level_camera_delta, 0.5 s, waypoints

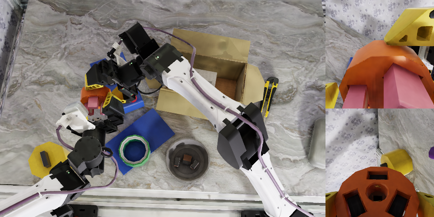R -188 745 322, -84 45 -30, 48 87 -6, 78. L -196 754 301, -5 12 99, 87 -48 10, 92. Camera 935, -2 94 35, 100 2 0

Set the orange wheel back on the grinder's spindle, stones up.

R500501499500500500459 L502493504502501500501
